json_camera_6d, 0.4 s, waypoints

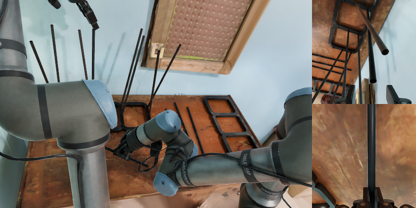R -158 194 918, -66 47 58, -5 75 -66, 11. L -239 -306 861, 20 50 84, -52 -67 53, 46. Camera 920, 20 -69 -69
{"right": {"position": [-0.158, 0.194, 0.918], "rotation": [0.751, 0.463, 0.471, -0.047, 0.749, -0.661], "gripper": 0.011}, "left": {"position": [-0.239, -0.306, 0.861], "rotation": [-0.831, 0.543, -0.122, -0.518, -0.674, 0.527], "gripper": 0.046}}

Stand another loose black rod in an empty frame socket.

{"right": {"position": [-0.150, 0.171, 0.897], "rotation": [0.574, 0.630, 0.523, -0.163, 0.714, -0.681], "gripper": 0.000}, "left": {"position": [-0.237, -0.308, 0.856], "rotation": [-0.836, 0.537, -0.117, -0.509, -0.677, 0.531], "gripper": 0.046}}
